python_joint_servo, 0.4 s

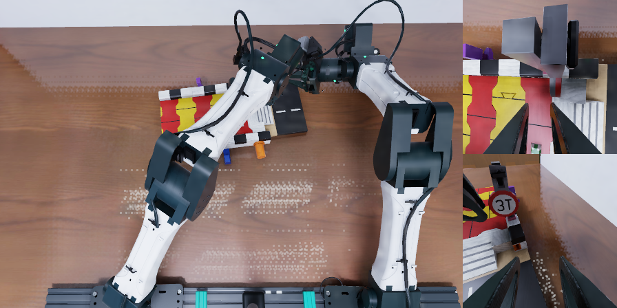R joints 2 144 110 -21 -66 -52, 550 -90 85, 23 91 -34, 97 -24 0, 40. L joints -35 141 129 -66 -26 -38, 478 22 89, 42 28 -87, 18 -96 -22, 24. Camera 54 30 794, 35 2 -93, 0 -100 -2
right.servo_j([0.033, 2.508, 1.923, -0.371, -1.144, -0.910])
right.gripper.move(0.040)
left.servo_j([-0.616, 2.470, 2.253, -1.145, -0.455, -0.666])
left.gripper.move(0.024)

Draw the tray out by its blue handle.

left.servo_j([-0.632, 2.427, 2.280, -1.153, -0.455, -0.670])
